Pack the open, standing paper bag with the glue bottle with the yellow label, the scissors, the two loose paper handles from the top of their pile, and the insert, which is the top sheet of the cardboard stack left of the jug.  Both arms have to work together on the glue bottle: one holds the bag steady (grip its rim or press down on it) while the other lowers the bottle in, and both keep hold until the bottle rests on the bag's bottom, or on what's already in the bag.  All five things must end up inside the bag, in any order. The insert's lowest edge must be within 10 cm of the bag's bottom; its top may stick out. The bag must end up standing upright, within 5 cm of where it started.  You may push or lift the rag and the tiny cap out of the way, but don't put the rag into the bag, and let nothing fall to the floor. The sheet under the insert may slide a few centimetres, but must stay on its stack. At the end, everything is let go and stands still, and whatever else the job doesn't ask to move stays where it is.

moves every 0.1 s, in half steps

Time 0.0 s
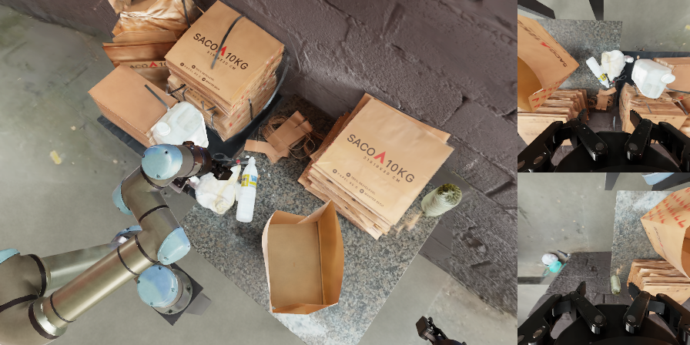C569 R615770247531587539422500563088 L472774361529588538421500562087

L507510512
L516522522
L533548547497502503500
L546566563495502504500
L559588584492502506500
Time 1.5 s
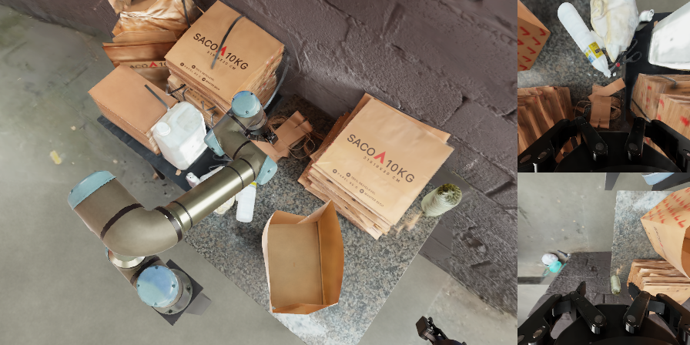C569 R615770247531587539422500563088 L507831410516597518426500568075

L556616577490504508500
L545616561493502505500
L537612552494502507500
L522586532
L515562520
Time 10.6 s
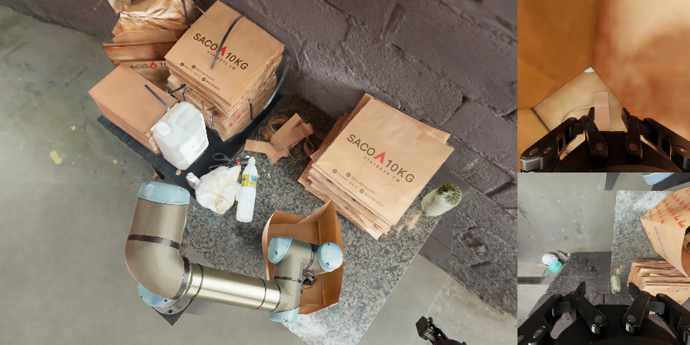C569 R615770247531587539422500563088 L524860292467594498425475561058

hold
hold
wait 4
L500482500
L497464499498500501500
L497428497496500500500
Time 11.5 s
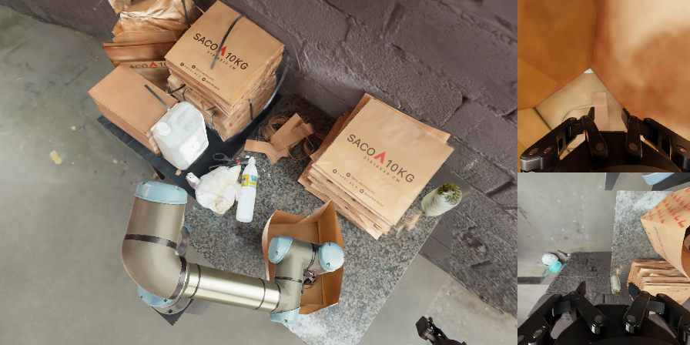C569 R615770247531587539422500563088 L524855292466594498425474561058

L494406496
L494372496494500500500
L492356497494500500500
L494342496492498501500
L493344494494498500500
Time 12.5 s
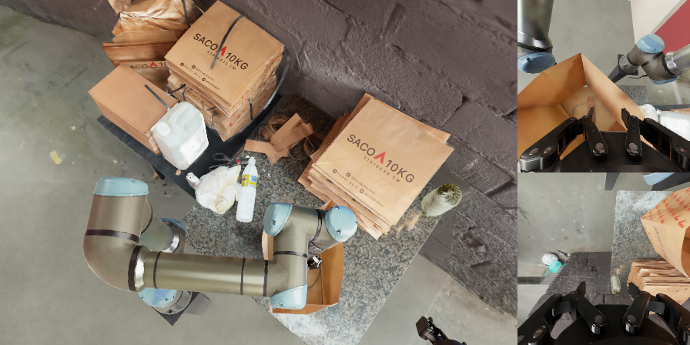C569 R615770247531587539422500563088 L520795298468594492425480563058

L490428628504508490500
L490460647506510489500
L492480653505508487500
L495508656505510487500
L497522655506510484500
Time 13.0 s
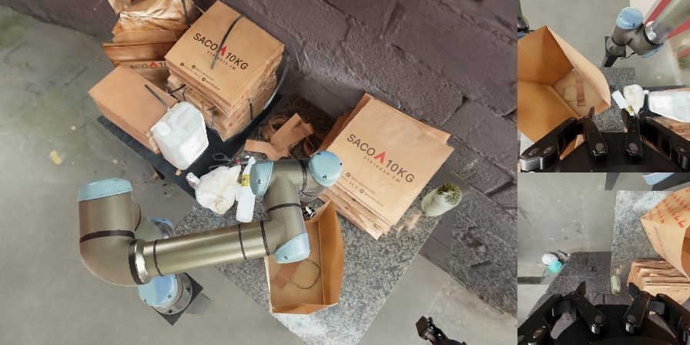C569 R615770247531587539422500563088 L519788328476597498427484567058

L498544650506512484505
L496554647506512484505
L498568642506514484506
L499576639506512484500
L501586634506512482500
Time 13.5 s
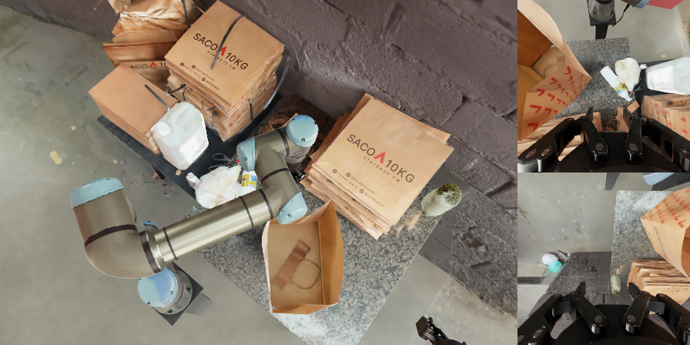C569 R615770247531587539422500563088 L519800362489599505433489573064

L502592629504512483500
L503598622504512483500
L504604620505512485500
L504610613503512486500
L504614609503512486500
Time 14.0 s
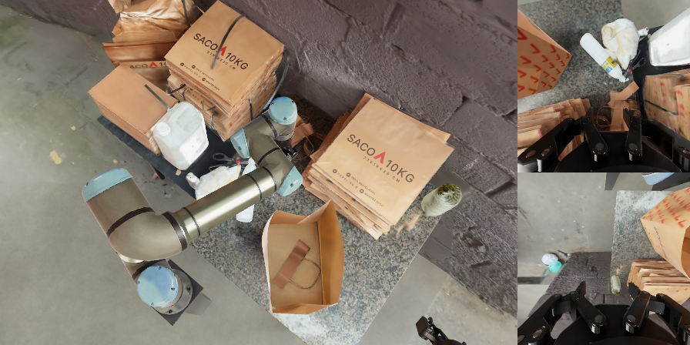C569 R615770247531587539422500563088 L520824393504600509439495579064

L505620602501510487500
L508624596502508488500
L508624581501506491500
L508620570501506493500
L508592544500504494500
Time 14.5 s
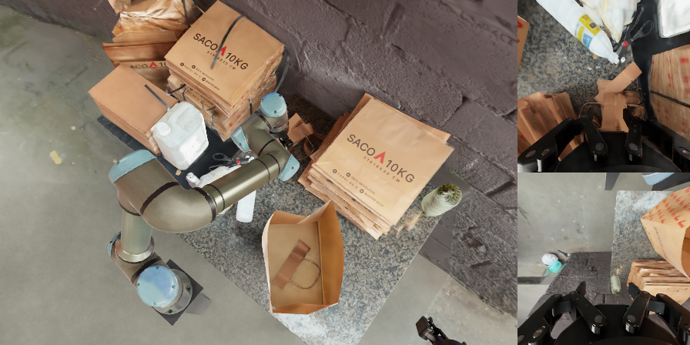C569 R615770247531587539422500563088 L522851412513599510444499583064

L505568528
L505530511
L500514504
hold
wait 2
L502520504
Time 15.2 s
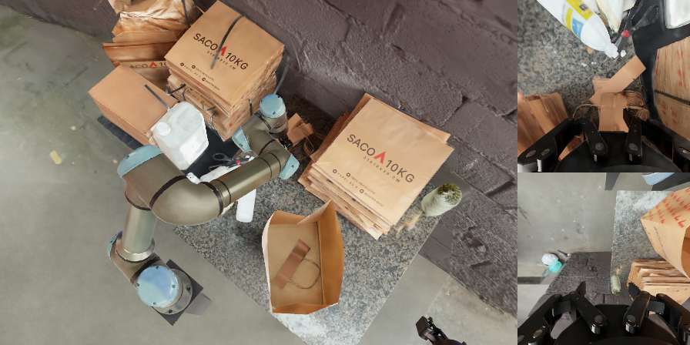C569 R615770247531587539422500563088 L523857415514599509444500583064

L504536505500498500500
L506554508500496500500
L505558507500494500500
L505552507
L503540503
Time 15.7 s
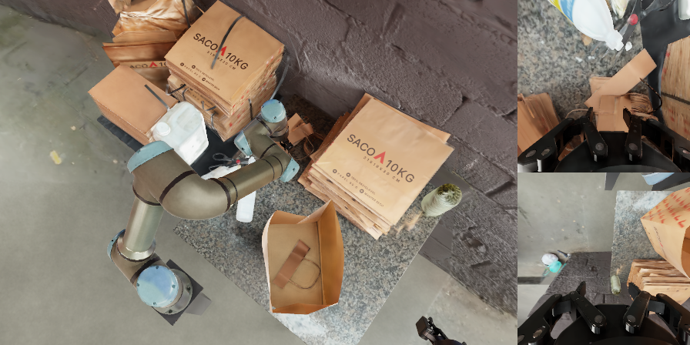C569 R615770247531587539422500563088 L524868417514598510442500581064

L503520501
L502510499
L499504498500500500460
L499504498500500500460
L499502498500500500460
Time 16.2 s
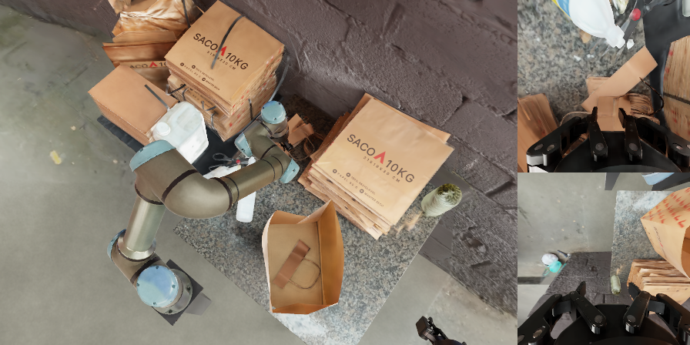C569 R615770247531587539422500563088 L524870417514598510442500581047

L499502498500500500460
L499502498500500500468
L499502498500500500469
L499500498499500503469
L499500498
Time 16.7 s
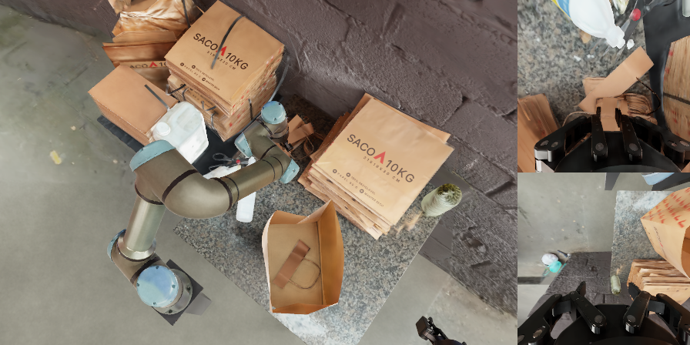C569 R615770247531587539422500563088 L524870417514599510442500581031

L500500500
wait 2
L499484498
L497468497
L494432492
L494408490
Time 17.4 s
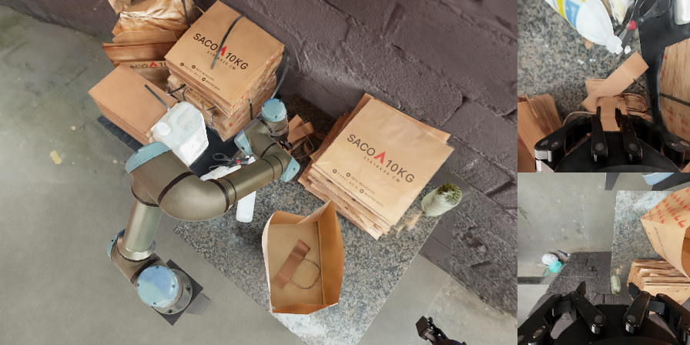C569 R615770247531587539422500563088 L523863415513599509442500581031

L494412492
L495434493
L499466498
L500482500
L501496502
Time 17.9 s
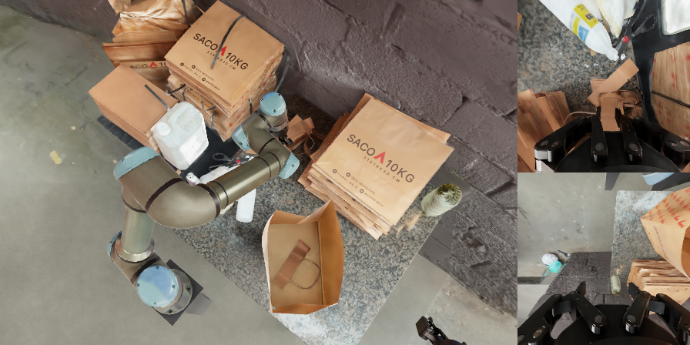C569 R615770247531587539422500563088 L522853414513599510442500581031

L501496502
L501496502
L501496502
L501496502
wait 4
L497480497
L496462495
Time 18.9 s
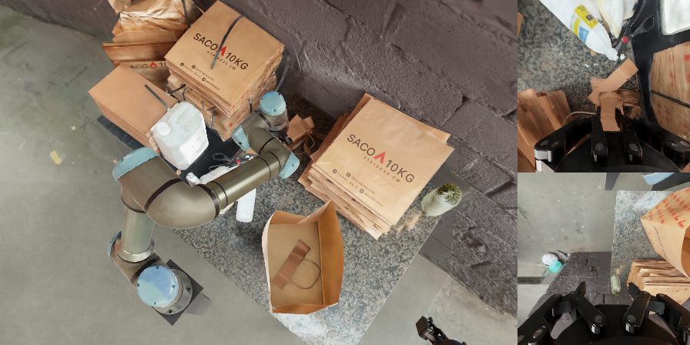C569 R615770247531587539422500563088 L522850414513599510442500581031

L488420488
L483394481
L468370459
L456370440
L445382415
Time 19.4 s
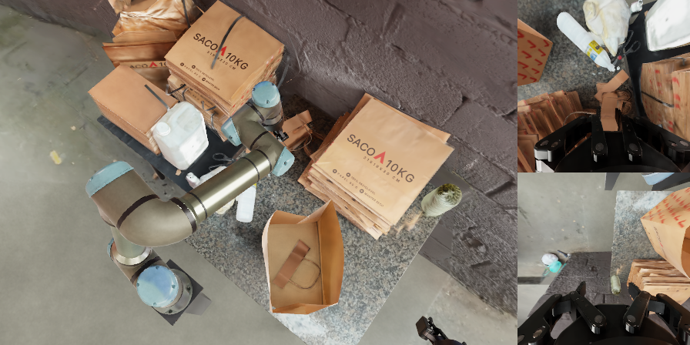C569 R615770247531587539422500563088 L515825406513599510442500581031

L441396401
L443410385
L447416377
L456424369
L461428365
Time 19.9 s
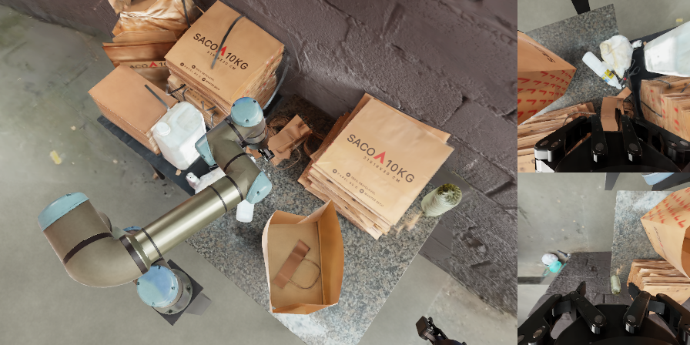C569 R615770247531587539422500563088 L503804379514599510442500581031

L472432360
L480434359
L492436356
L498436356
L511438355
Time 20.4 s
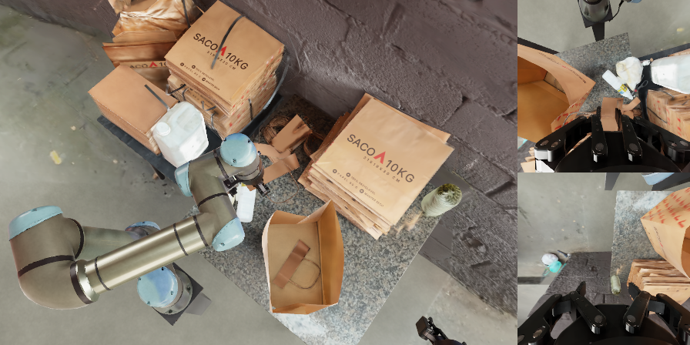C569 R615770247531587539422500563088 L500788346513599510442500581031

L518440356
L531444355500498500490
L535448355
L548460355500496504490
L555470356501494508490
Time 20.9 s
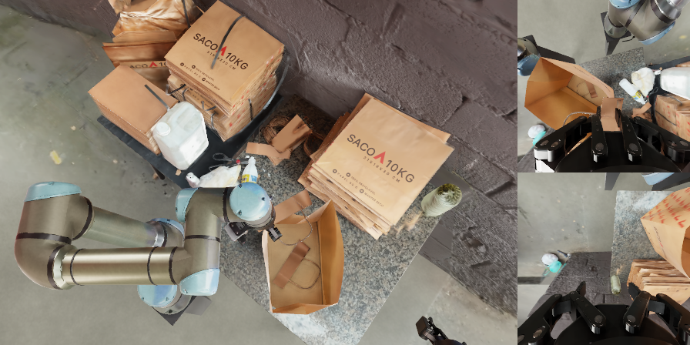C569 R615770247531587539422500563088 L507777316513599510441499581031

L564502367499490513490
L566526377499488518490
L557572409496480528490
L546602429496474536490
L529634466495470539490
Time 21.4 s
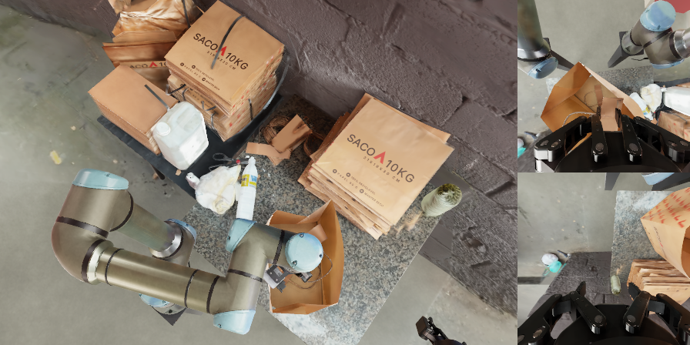C569 R615770247531587539422500563088 L521789290491599508431488571031

L518646482493472540490
L508648499494482526490
L505644502494490518490
L501642508495498509490
L501642508496498510490
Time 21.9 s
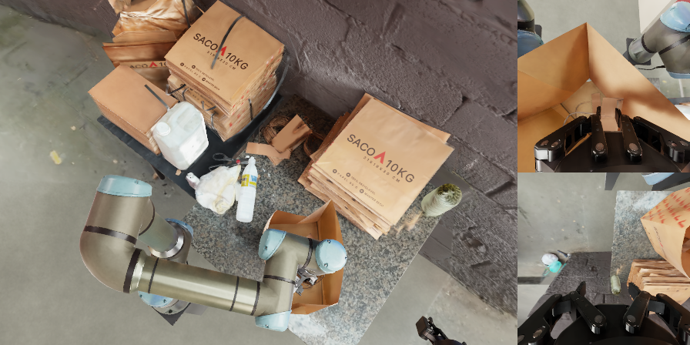C569 R615770247531587539422500563088 L523821290474596502426479564031

L501642508495500509490
L500640506495498509490
L500626506496498506490
L500612506497498508490
L500584504498500505490
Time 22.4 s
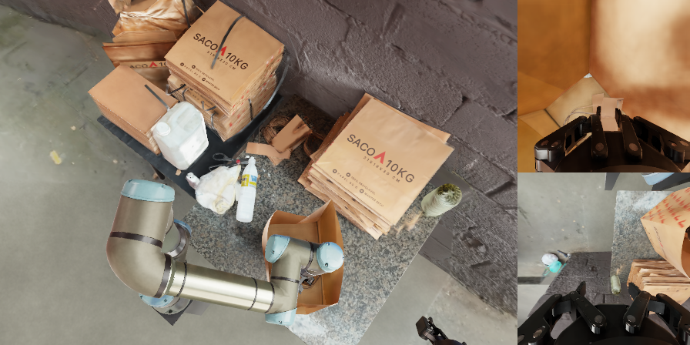C569 R615770247531587539422500563088 L523847291469595499427477564031

L500568504
L497552503499500503490
L499550503
L496530502
L497514499
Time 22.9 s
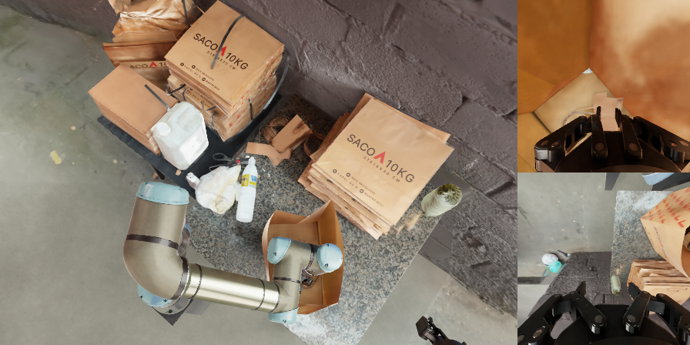C569 R615770247531587539422500563088 L524859292467595498427476564031

L497504499
hold
hold
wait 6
L500500500499500503516
L500500500499500503516
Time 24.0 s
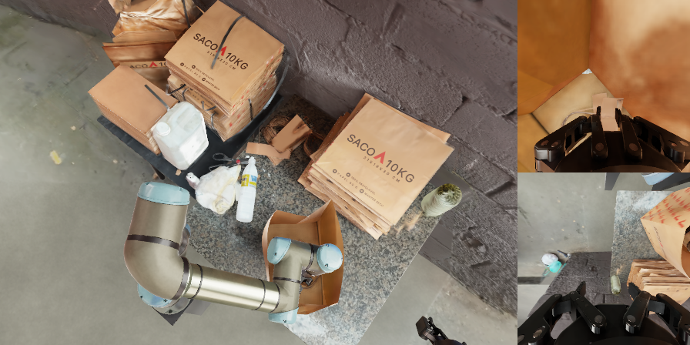C569 R615770247531587539422500563088 L523860292466594498428475564035

L501498502498500501516
L501498502499500498509
hold
hold
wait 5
L499480498
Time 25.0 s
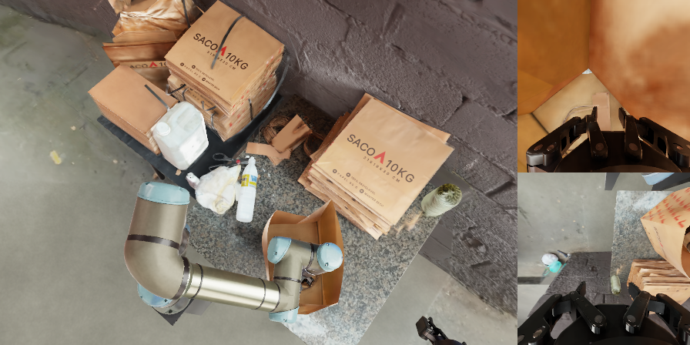C569 R615770247531587539422500563088 L523859292466594498428476565047

L499460498502500499500
L500418494503500497500
L500392494504500494500
L499358492505502491500
L497346493505502491500
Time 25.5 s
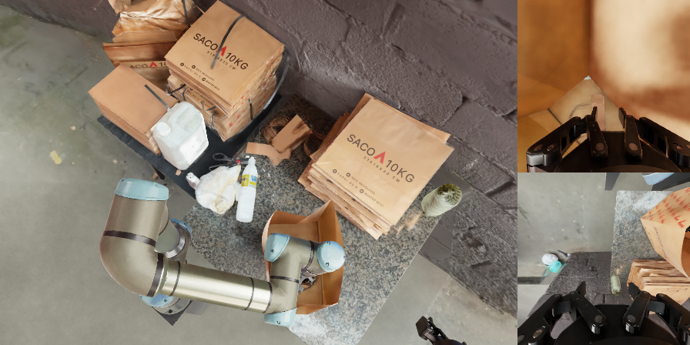C569 R615770247531587539422500563088 L523837291470595500427477564047

L498336490507502491500
L497338493505500491500
L497350514503494492500
L498360536500488496500
L493384581501478497500
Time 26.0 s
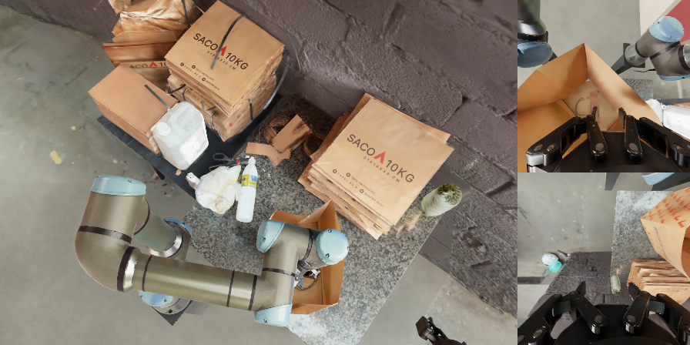C569 R615770247531587539422500563088 L522802294475597501423479561047

L488400611501472497500
L475432643500464496506
L470450647498460496506
L457476652498452496512
L453490652498446496507
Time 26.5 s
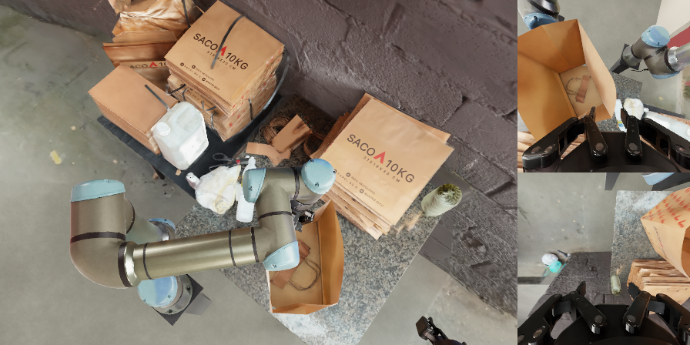C569 R615770247531587539422500563088 L515789326479598494408482534057

L443514649500440494512
L440524646501438493506
L430542639501432493511
L423554634502430495506
L420568624502428495512
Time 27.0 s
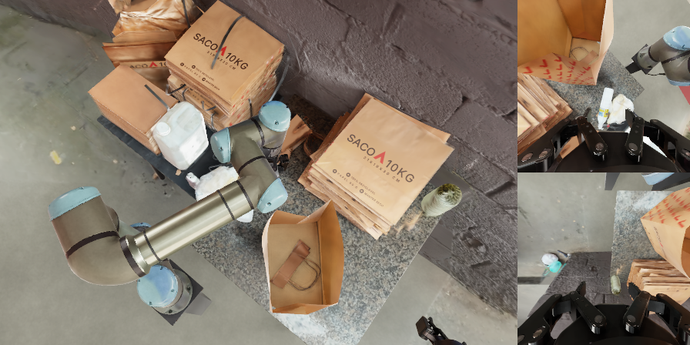C569 R615770247531587539422500563088 L500796358490599487402488483072

L417576619504426494506
L415586609504426494512
L413594603504426494505
L413604593505428496510
L411608589507428495500
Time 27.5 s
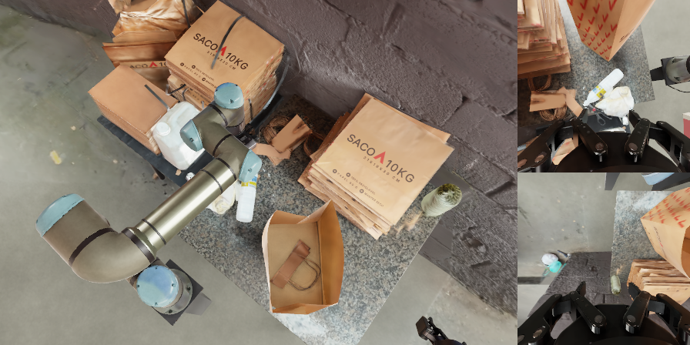C569 R615770247531587539422500563088 L481816382502599489428494431086

L413616577506432498500
L413622573506436498500
L417630561504442498500
L419634555506446500500
L433636541504456500500
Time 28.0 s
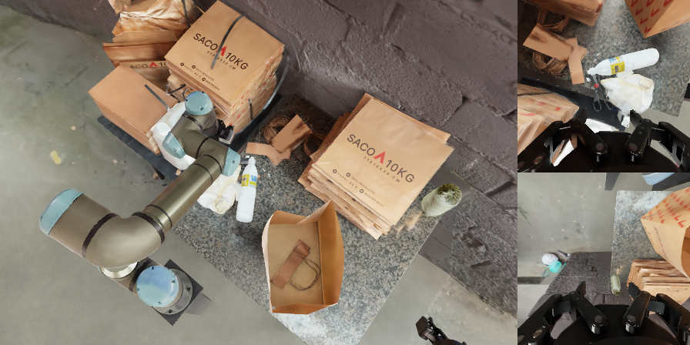C569 R615770247531587539422500563088 L462844398508600496467499405088

L446634531503462501500
L468604516500476500500
L480576508500484500500
L493536503
L496518500
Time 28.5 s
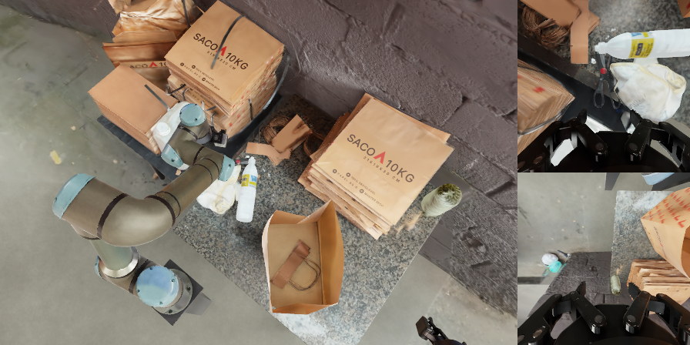C569 R615770247531587539422500563088 L456862401509600499482500402088

L499504498
L499504498
L499504498
L499504498
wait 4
L503508507501508502489
L506516515501514502489
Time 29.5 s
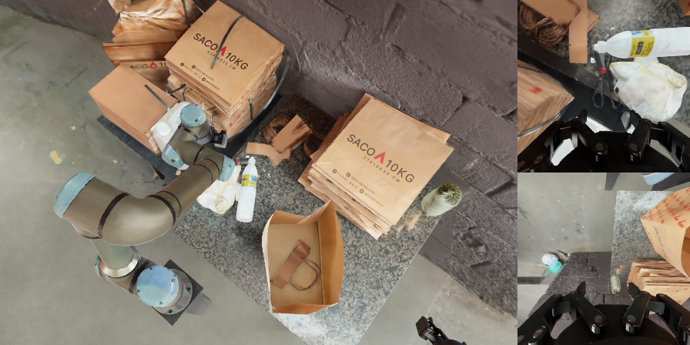C569 R615770247531587539422500563088 L456864401508600498480500402082

L511526526502526504471
L515530531502532504481
L515530531502530504471
L513524525502524504487
L506512515501512502490
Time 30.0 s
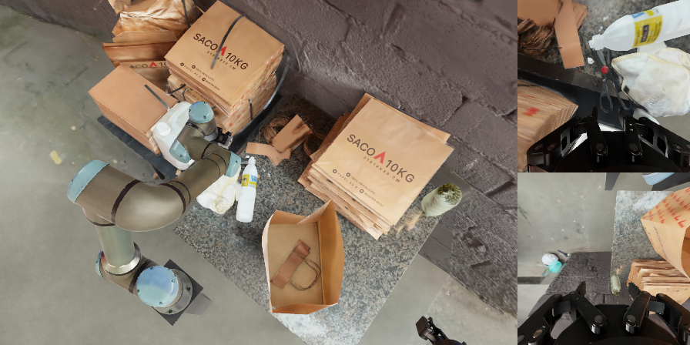C569 R615770247531587539422500563088 L458870407505600498462500408046

L503502507501506502500
hold
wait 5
L502514499
L502528499
L504540498
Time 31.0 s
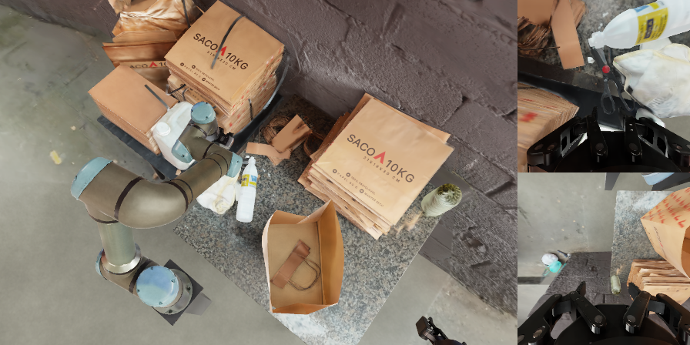C569 R615770247531587539422500563088 L459873408504600498459500409046

L501538497
L501534497
L499530498
L499520498
L499510498
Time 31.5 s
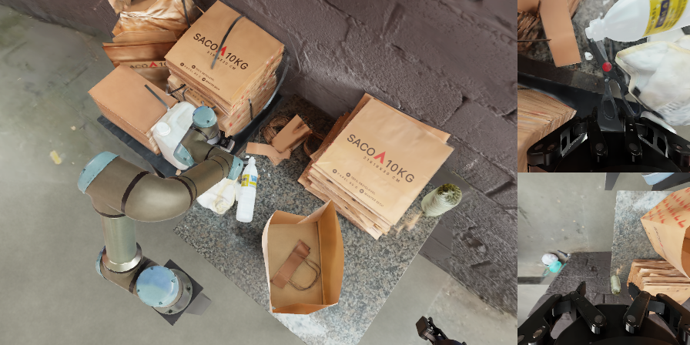C569 R615770247531587539422500563088 L459879408504600498459500409046

L499504498500498500460
L499504498500498500460
L499504498500500500460
L498504496500500500467
L498502496500500500467
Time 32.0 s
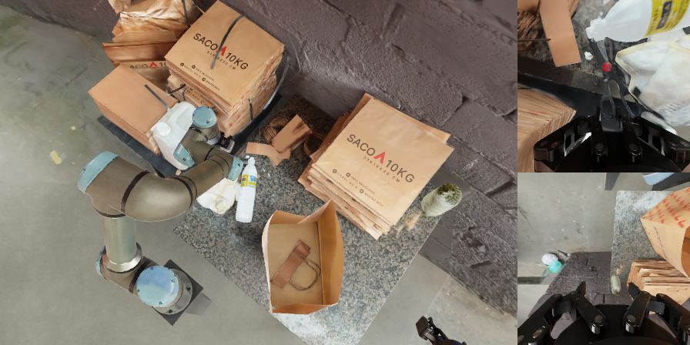C569 R615770247531587539422500563088 L459879407504600498460500408033

L499502498500500500467
hold
hold
hold
hold
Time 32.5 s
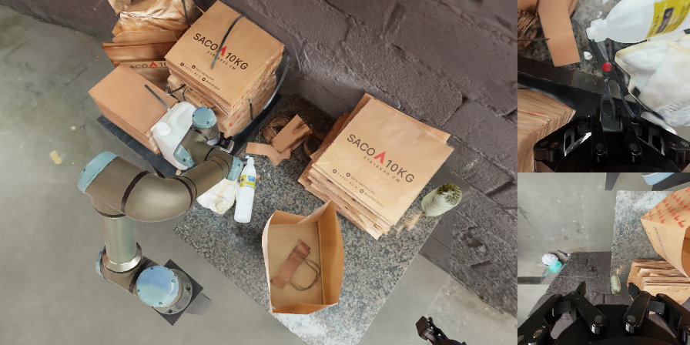C569 R615770247531587539422500563088 L459879407504600498460500408033

L499496503500502504490
L497492503500502511490
L494488507501504517490
L492486508501506519490
L488482512501510517490
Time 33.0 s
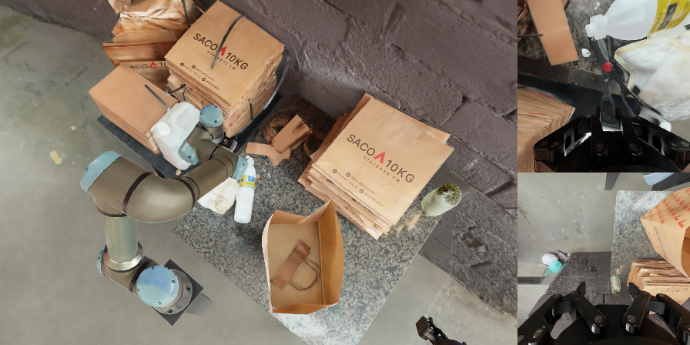C569 R615770247531587539422500563088 L458878408495600498458496409033

L482480514502512516490
L476472516502510516490
L476468514503510518490
L476456510504506524490
L478450505503504529490
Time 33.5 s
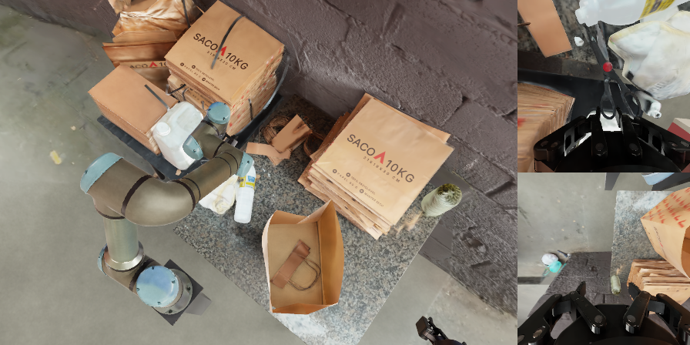C569 R615770247531587539422500563088 L452871410478597500452489413033

L481442501506500530490
L481442501505500528490
L483428501506500524490
L484414502503500523490
L488418503502500516490
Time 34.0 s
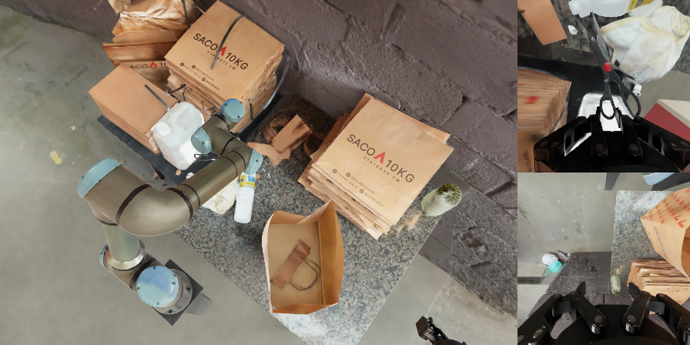C569 R615770247531587539422500563088 L448856410458591503455481413033

L490434502503500512490
L494466502
L499484503
L501496502
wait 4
L503478501502506499490
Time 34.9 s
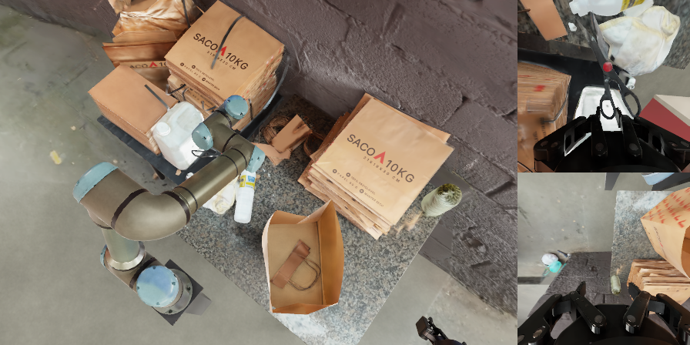C569 R615770247531587539422500563088 L447850410455589504455481413033

L504460500502512499490
L512416497504528498490
L517386493506536498490
L535358485507542497490
L547354478507540497490
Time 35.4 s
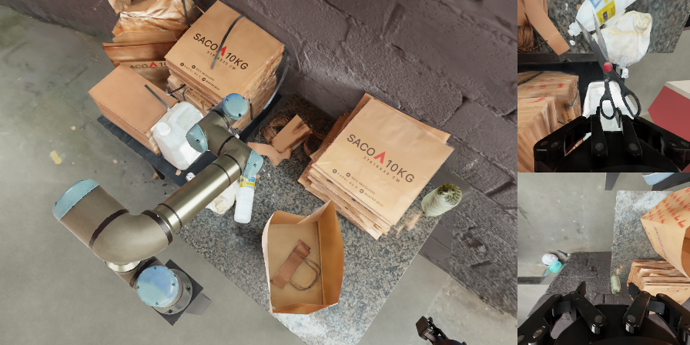C569 R615770247531587539422500563088 L452827409459589518436485425033

L569356469507536497490
L578364463506532498490
L594378450503530497490
L599386441503528497490
L606400428503526497490
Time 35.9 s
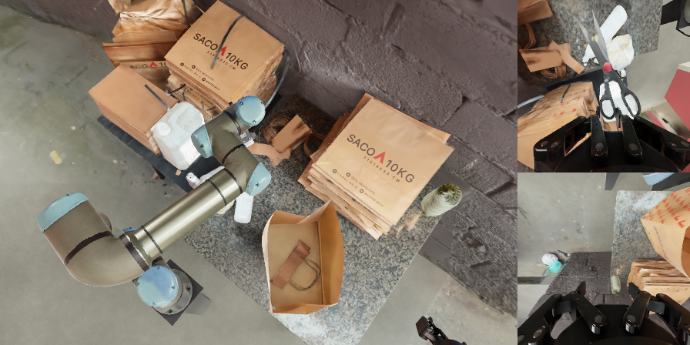C569 R615770247531587539422500563088 L472798398467589531419490443033

L609410422503524497490
L610422411503522497490
L612430404503520497490
L609442392503518497490
L605448389501518497490
